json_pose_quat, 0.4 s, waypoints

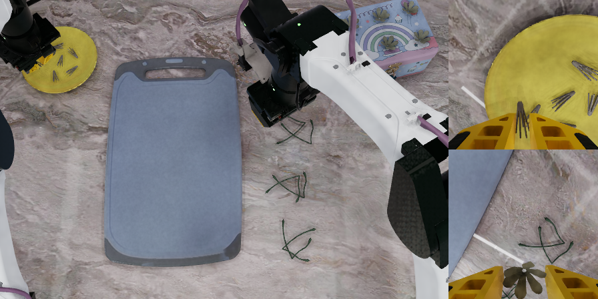R 370 -80 102, 9 7 -99, 57 -82 -1, 32. L 493 360 50, 6 11 -99, 70 -71 -4, 10. Camera -1 -10 871, 36 2 -93, 1 -100 -2
{"right": {"position": [0.370, -0.080, 0.102], "rotation": [0.019, -0.954, -0.296, -0.052], "gripper": 0.032}, "left": {"position": [0.493, 0.360, 0.050], "rotation": [0.041, -0.924, -0.376, -0.051], "gripper": 0.010}}

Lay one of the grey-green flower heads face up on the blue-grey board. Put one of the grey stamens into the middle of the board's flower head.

{"right": {"position": [0.332, -0.021, 0.107], "rotation": [0.028, -0.936, -0.342, -0.080], "gripper": 0.027}, "left": {"position": [0.492, 0.356, 0.089], "rotation": [0.031, -0.925, -0.372, -0.078], "gripper": 0.006}}
